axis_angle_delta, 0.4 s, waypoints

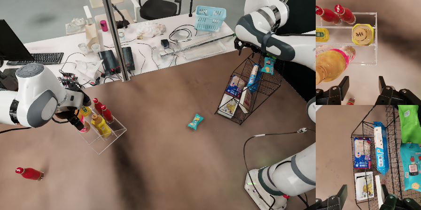R 587 -631 409, -4 -29 -96, -77 -61 21, 62. L 484 298 351, 0 4 -100, -86 -50 -2, 56. Camera 52 55 1047, 50 -17 -85, -31 -95 0

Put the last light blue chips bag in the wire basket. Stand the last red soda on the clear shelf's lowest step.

right position: -3.2 6.9 -5.6; rotation: 0.98 -0.13 -0.18 5.8; gripper: 6.1
left position: -3.0 7.1 -1.9; rotation: -0.77 0.17 -0.62 2.5; gripper: 5.6
